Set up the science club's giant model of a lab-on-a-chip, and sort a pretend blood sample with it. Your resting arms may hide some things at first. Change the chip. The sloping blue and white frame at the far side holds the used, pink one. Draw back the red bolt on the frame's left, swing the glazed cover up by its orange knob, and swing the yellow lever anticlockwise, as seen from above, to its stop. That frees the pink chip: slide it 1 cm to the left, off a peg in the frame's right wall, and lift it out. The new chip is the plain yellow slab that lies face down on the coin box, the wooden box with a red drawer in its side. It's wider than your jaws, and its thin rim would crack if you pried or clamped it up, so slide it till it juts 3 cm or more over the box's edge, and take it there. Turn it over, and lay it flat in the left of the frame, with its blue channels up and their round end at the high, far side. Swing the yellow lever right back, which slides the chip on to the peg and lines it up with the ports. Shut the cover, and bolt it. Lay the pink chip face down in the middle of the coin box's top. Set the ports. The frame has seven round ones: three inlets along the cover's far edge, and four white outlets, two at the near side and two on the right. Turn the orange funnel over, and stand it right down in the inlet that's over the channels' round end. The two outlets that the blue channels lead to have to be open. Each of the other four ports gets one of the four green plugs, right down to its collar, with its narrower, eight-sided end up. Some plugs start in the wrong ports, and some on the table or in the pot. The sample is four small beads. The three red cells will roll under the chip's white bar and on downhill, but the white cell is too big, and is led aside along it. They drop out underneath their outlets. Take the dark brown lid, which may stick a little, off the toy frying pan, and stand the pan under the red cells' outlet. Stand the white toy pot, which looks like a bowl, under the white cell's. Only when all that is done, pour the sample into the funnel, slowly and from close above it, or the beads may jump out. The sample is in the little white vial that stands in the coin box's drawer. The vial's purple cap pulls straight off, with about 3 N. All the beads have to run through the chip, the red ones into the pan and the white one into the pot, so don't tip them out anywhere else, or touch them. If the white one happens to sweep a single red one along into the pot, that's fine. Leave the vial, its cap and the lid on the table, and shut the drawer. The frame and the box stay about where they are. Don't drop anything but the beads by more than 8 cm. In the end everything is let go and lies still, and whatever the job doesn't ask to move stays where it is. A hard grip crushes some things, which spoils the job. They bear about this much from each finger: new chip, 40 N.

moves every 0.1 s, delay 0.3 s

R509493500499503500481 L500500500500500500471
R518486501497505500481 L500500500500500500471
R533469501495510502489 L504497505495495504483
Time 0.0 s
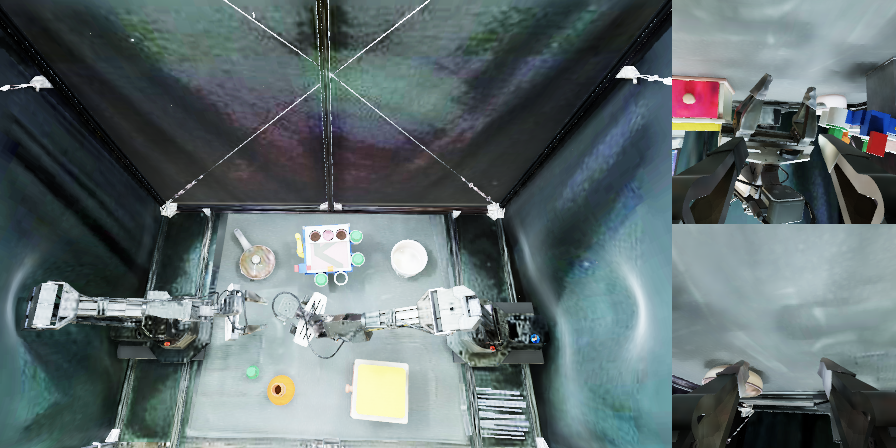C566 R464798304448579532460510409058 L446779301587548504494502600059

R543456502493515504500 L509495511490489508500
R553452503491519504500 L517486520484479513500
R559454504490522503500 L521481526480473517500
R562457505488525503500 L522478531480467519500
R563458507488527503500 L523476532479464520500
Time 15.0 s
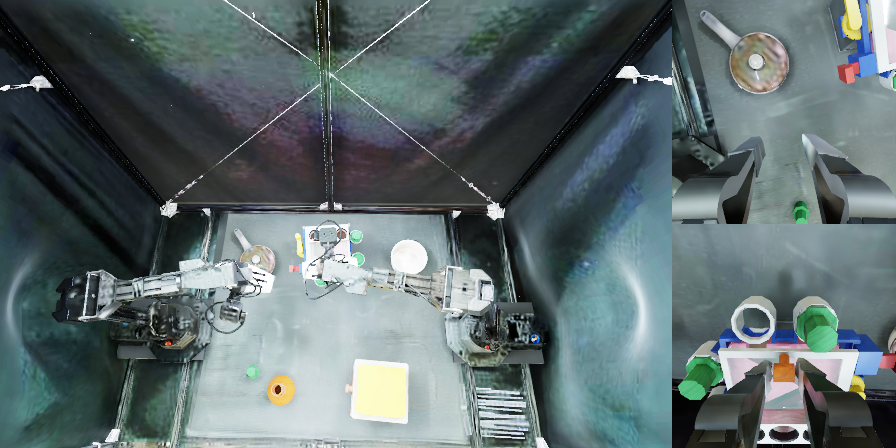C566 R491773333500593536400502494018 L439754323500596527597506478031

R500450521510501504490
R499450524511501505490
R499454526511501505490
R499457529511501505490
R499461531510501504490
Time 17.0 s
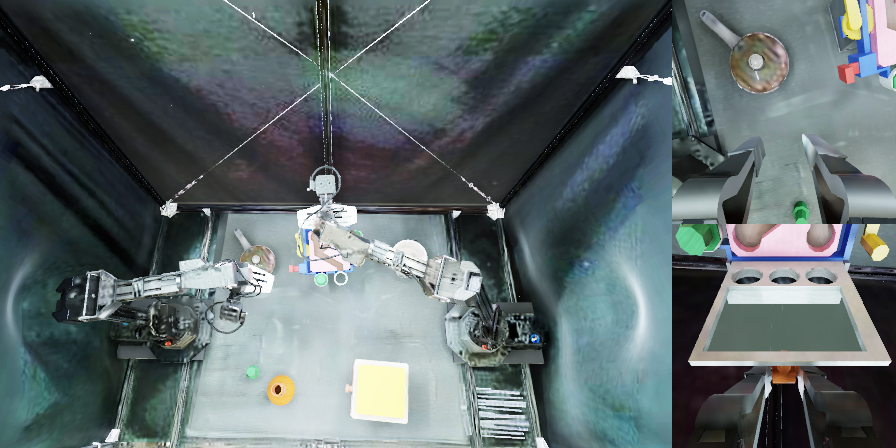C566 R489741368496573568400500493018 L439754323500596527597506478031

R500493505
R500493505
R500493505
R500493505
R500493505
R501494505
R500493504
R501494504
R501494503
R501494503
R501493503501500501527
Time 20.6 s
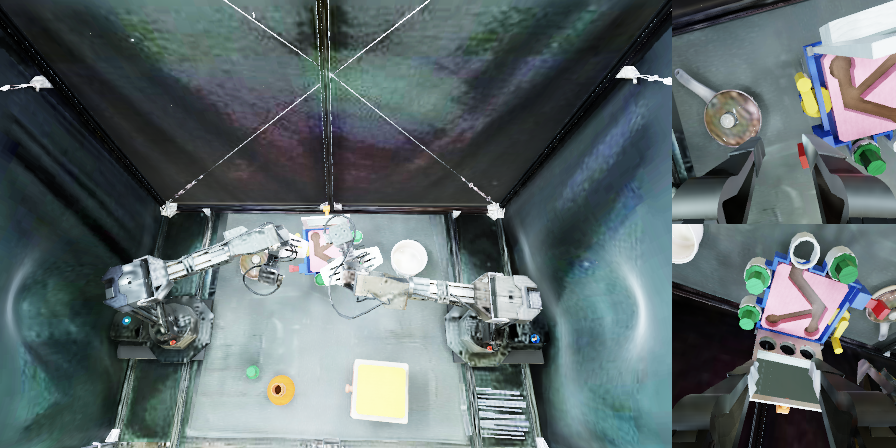C566 R504743326484583554410510458042 L462759350499596527597508478031

R537531429489476488500 L505511510
R537531429489476488500 L502513508501500499500
R538532429489476487500 L500515506
R539532430489476487500 L499515505500499501500
R540532430489476487500 L498511505
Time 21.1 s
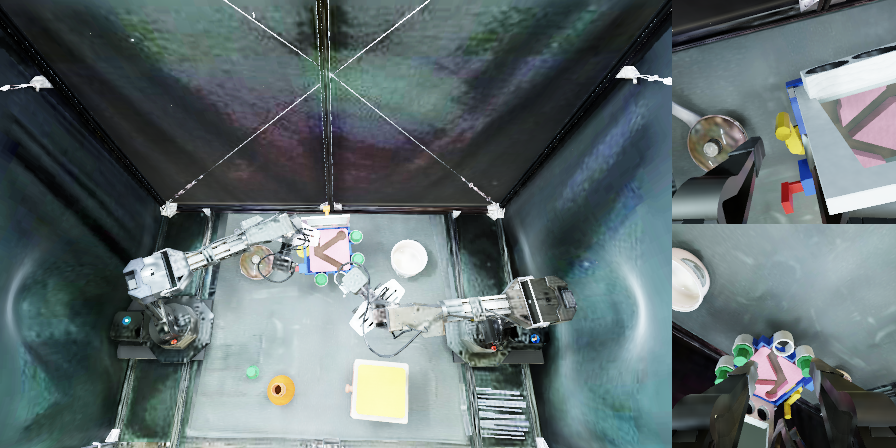C566 R518753297481592534433513427042 L467765357500596527597506478031

R540531430489476487500 L498506503
R541531430489476487500 L498501503
R541530433490477487500 L498498502
R540529436490478487500 L498498502
R535525447492481488500 L498498502
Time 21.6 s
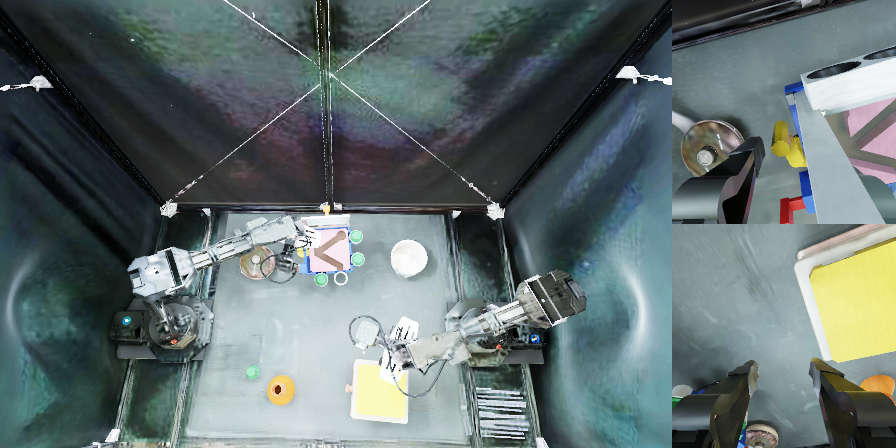C566 R533764269487598513464508407042 L467770358498596527597508478031

R531523457494485489500 L498497502
R521516475497492492500 L498497502
R515513487499496494500 L498497502
R510510495501498496500 L499497502
R508509497501499496500 L498497502
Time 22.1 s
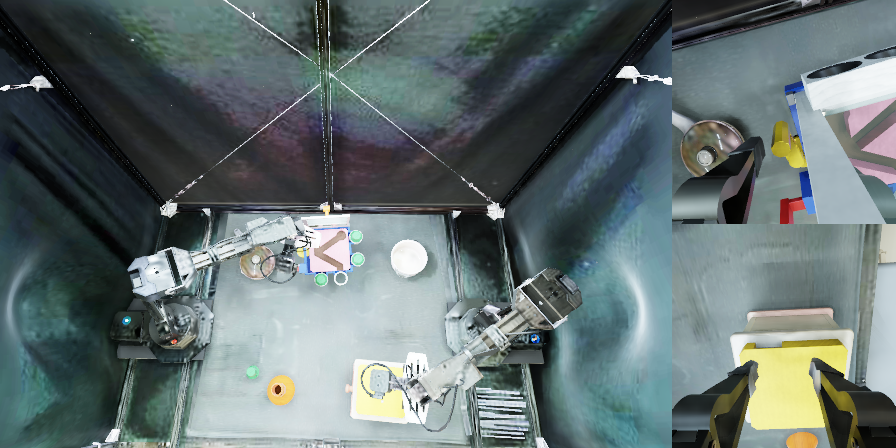C566 R543771248496600499489499401042 L467770358498596527597508478031

R509509497501499496500 L499497501
R509509497501499496500 L499497501
R509509497501499496500 L499497501
R509508497501499496500 L499497502
R509508497501499496500 L499497501
R508508497501499496500 L499497501
R509508497501499496500 L499497501
R509508497501499496500 L499498501
R508508497501499496500 L499497501
R509507497501499496500 L499498501
R509508497501499496500 L499498501
R508508497501499496500 L500497500
R509508497501499496500 L500498500
R509508497501499496500 L500498500
R509508497501499496500 L500498500
R509508497501499496500 L500498500
R509508497501499496500 L499498501
R507506498500499497500 L500498500
R504503499 L500497500
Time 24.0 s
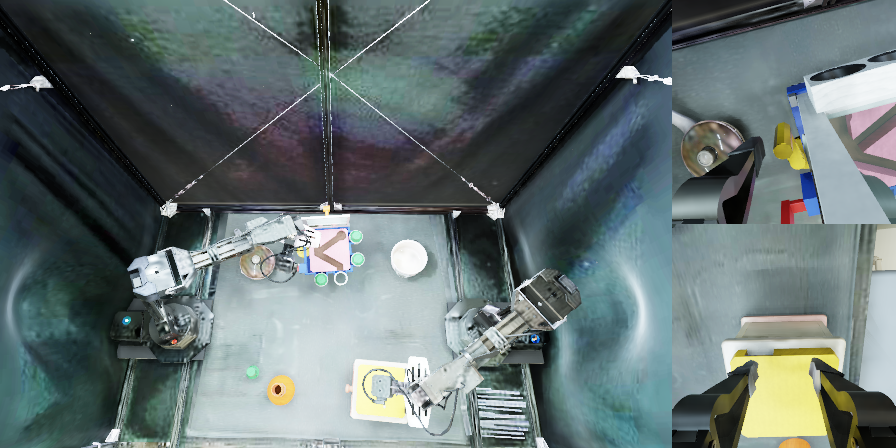C566 R544772248497600499490499401042 L467770358498596527597508478031

R502502500 L500498500
L500497500
L500498500
L499498500500500500477
L500498500500500500477
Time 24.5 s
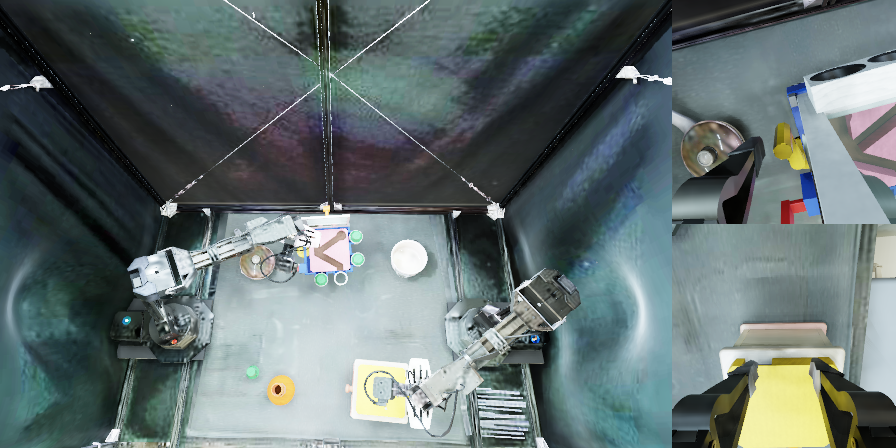C566 R546773247499600499490499400042 L467770358498596527597508478031

L500498500500500500487
L500498500500500499493
L501498500500500499493
L501497500500500499493
L498498500500495498490
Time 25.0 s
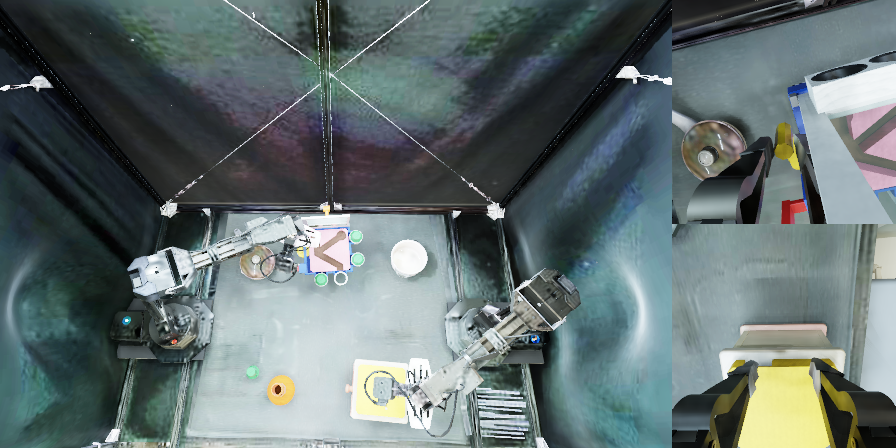C566 R546773247500600499491499400042 L466770358498596527597508479016

L496499499500490497490
L494499497500482495490
L491500496500477493490
L490500495500473492490
L490501494500471491490
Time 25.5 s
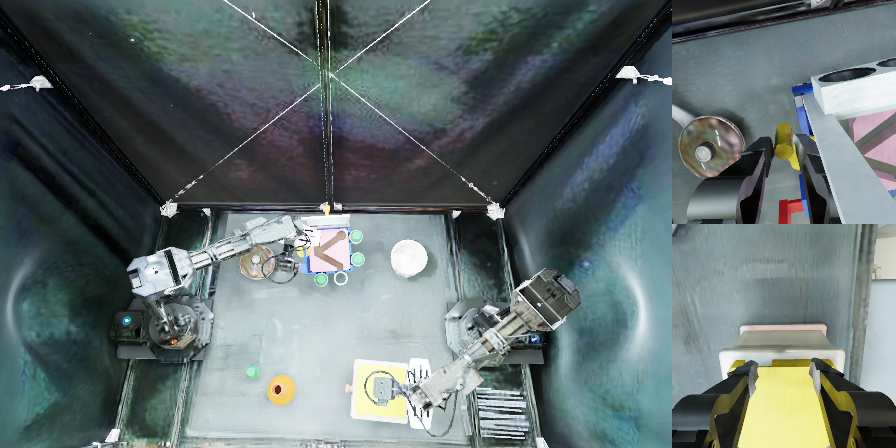C566 R546773247500600499491499400042 L465770358497596526599505490016

L491500492501470491490
L491501491501469491490
L492502490500470491490
L493502490500470491490
L495502489501470491490
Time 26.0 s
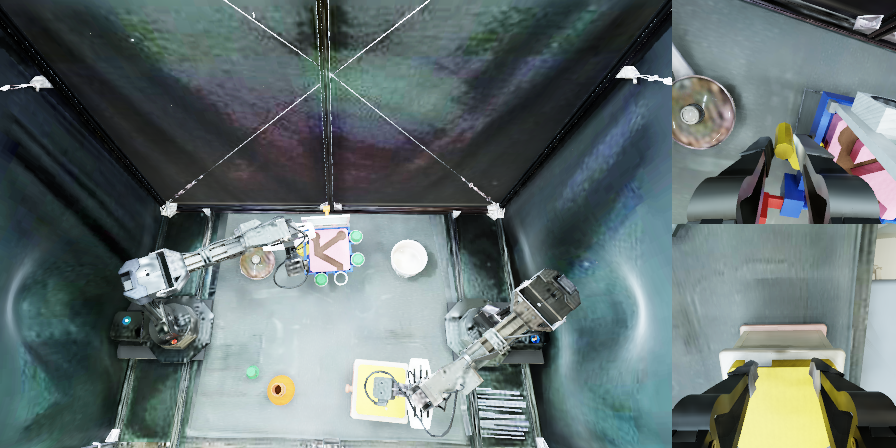C566 R546773247500600499491499400042 L461771356498597526593492537016

L496502488501470491490
L497502488501470491490
L498502488501470491490
L500502487501470491490
L502502487501471491490
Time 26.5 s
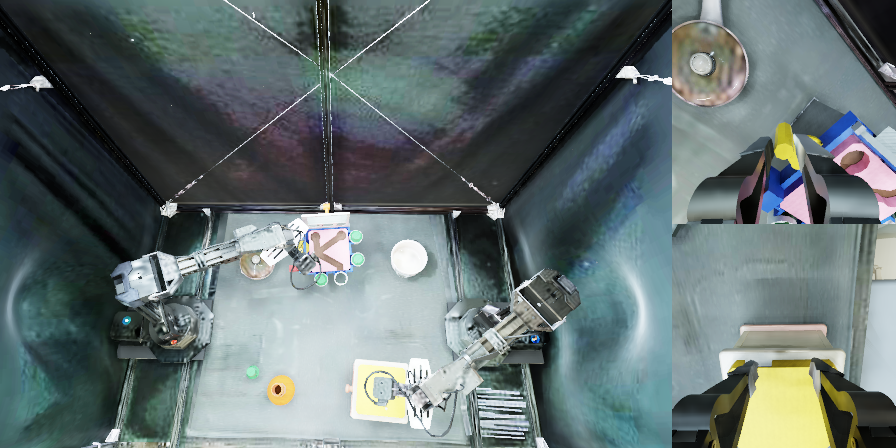C566 R546773247500600499491499400042 L458772351498597526562481576016

L503503488501471492490
L504502488501470491490
L505502488501471491490
L506502489501473492490
L506502491501479493490
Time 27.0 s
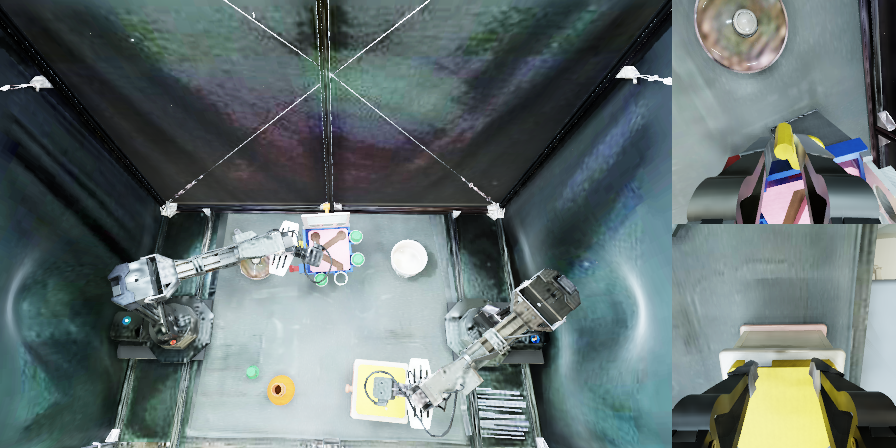C566 R546773247500600499491499400042 L457774346498597525516475596016

L505501493501483494490
L504500496501490497490
L503500497500496498490
L504500497
L504500497
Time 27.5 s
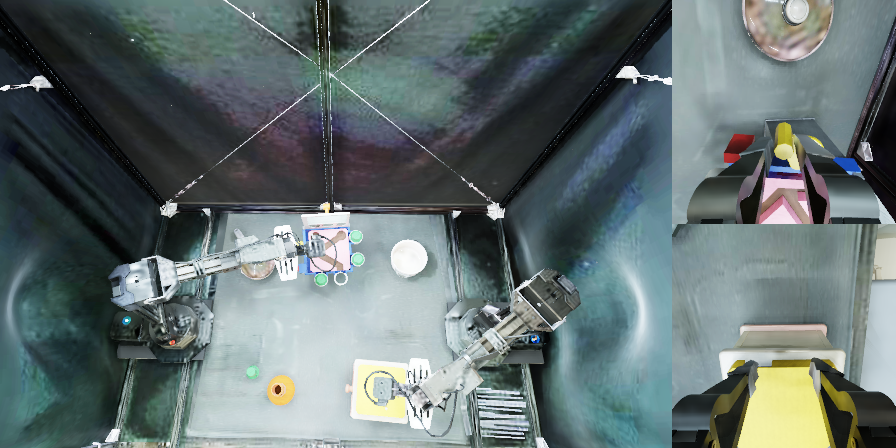C566 R546773247500600499491499400042 L458774343498597525482475595016

L503499498
L503500497
L503500498
L504499498
L503499498
L503500498
L503500498
L503500498
L503499498
L503500498
L503500498
L503499498
L503500497
L503499498
L503499498
L503500498
L503500498
L503500498
L503500498
L503499498
L503499498
R500504500501500499515 L503499498500500499514
R499509501501500499515 L503499498500500499514
R500516501501500499509 L503499498501501500511
R500521501 L502499499
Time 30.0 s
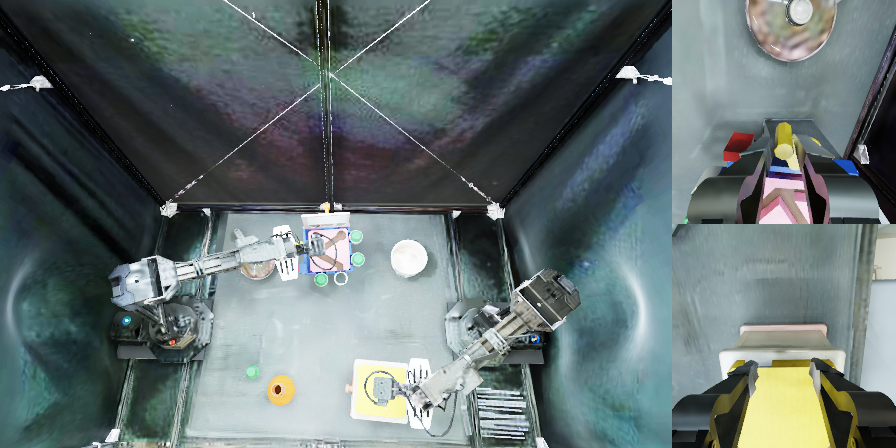C566 R546773247500600500491500400048 L458774343498597525481475595017

R498521501 L501494499
R497520501 L501489498
R492514502 L501480497500501499500
R487508503 L502473495
R483504503 L503473490503507496500
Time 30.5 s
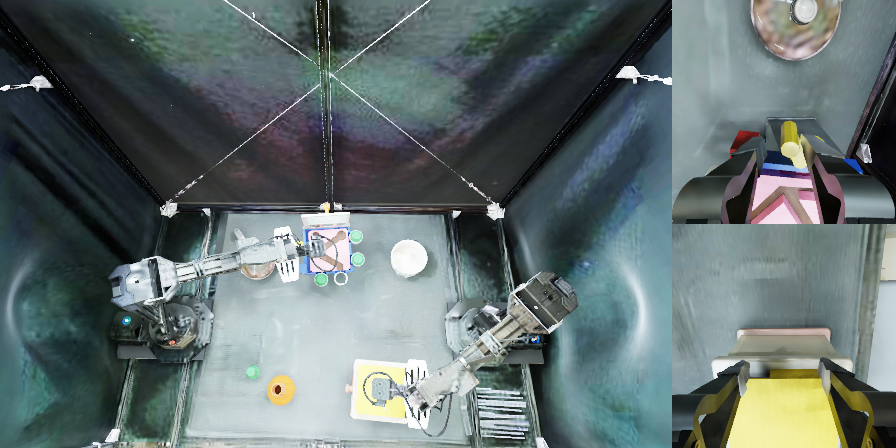C566 R545780247500600500491500400057 L458774342498597525481475595028

R479500502 L506476486505513494500
R478498501 L510486480508523490500
R478497501 L511497476511530488500
R478498502 L514503472513536485500
R477498501 L516506468515539483500
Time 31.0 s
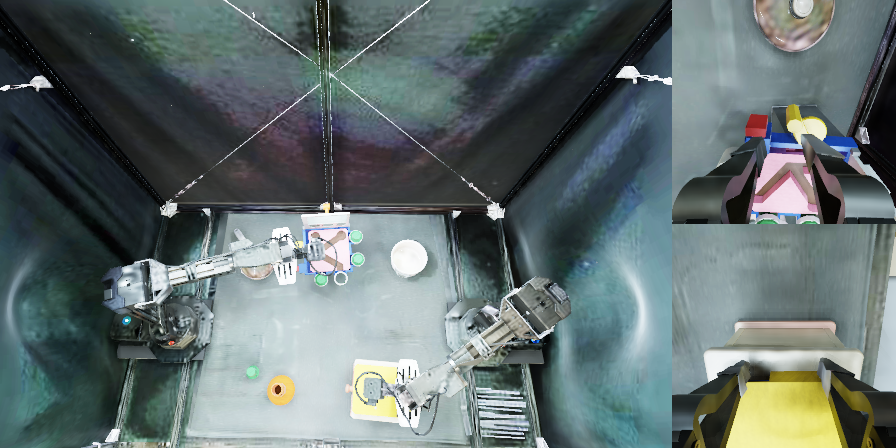C566 R540783248501600501491501400057 L460766337507596528492472596028

R480499502 L518507465515541482500
R483500502 L519509463516543482500
R488499501 L519510461516543481500
R492499501 L519510459516542481500
R495498500 L520511457516541481500
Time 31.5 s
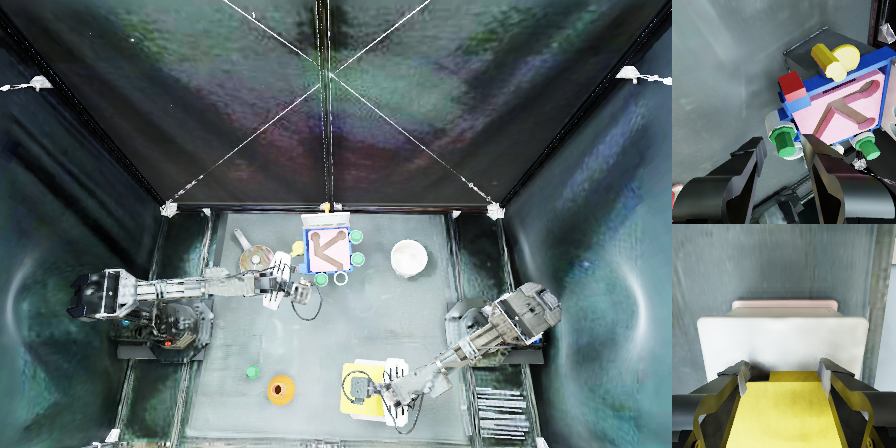C566 R533783248502600501491501400057 L468768322548582531535450579028

R496498500 L520511454515541481500
R496498500 L519512451514541480500
R496498500 L519515450512540480500
R496498501 L519516450509537480500
R496498500 L518517451507535480500
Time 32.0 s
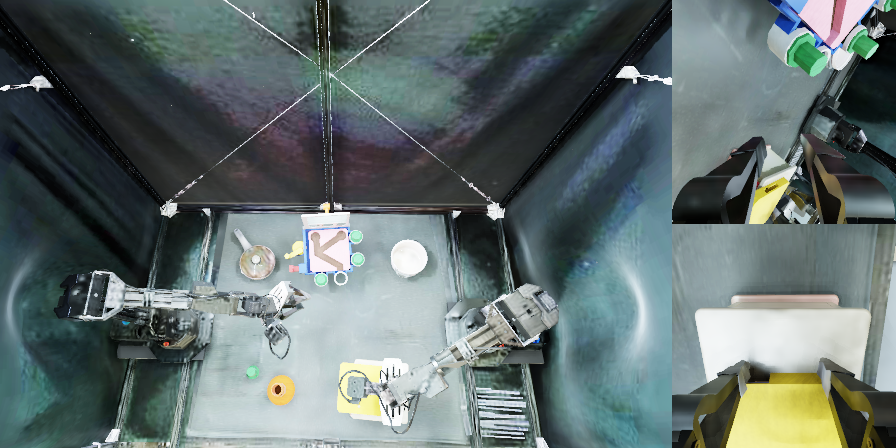C566 R532783249502600501491501400057 L477771303582556505552421533028

R496498500 L517517453504533479500
R496498500 L517516453502532478500
R496497500 L515514455498529477500
R496498500 L516510458495527475500
R497498501 L513508468494521478500
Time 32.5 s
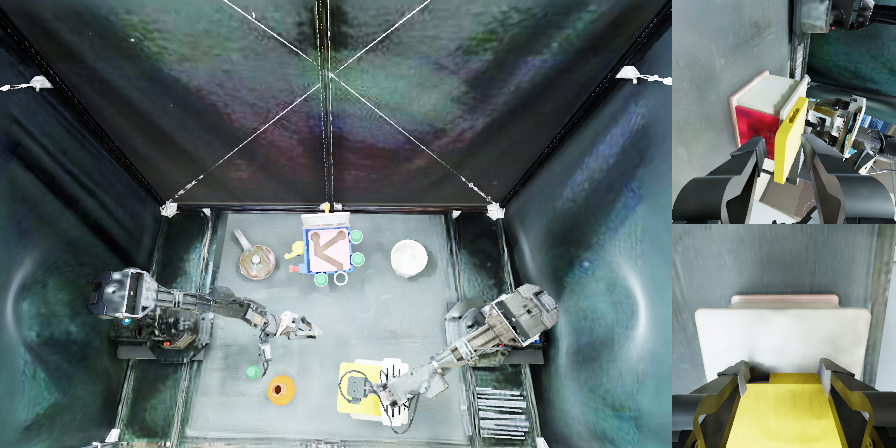C566 R532783249502600501491501400057 L485777280587529461531405498028

R498499501 L509508477494516482500
R498499500 L506505490496508490500
R498499501 L503503497498503496500
R498499501 L502501502
R498499501 L501502502
